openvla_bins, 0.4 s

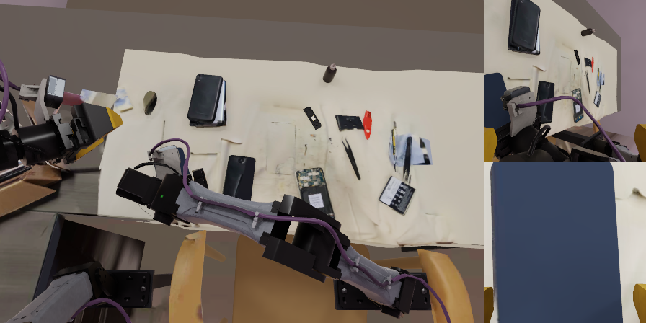R -161 54 832, -11 -14 98, 97 -25 8, 92. L -239 -55 592, 70 -26 67, 62 -25 -74, 92. Camera 823, 0 -30 -95

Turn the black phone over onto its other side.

123 114 89 135 112 132 255 128 128 128 128 128 128 255
